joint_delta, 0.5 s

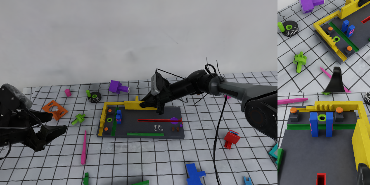R joints 21 138 -102 71 56 -111, 452 37 67, 5 85 -53, 100 -6 0, 8. L joints 33 66 -39 -59 62 98, 275 271 206, 59 -50 -64, -64 -77 1, 59. Camera 24 39 577, 69 2 -72, -1 -100 -4

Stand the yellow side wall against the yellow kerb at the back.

R499489507496498499492 L500500500500500500501
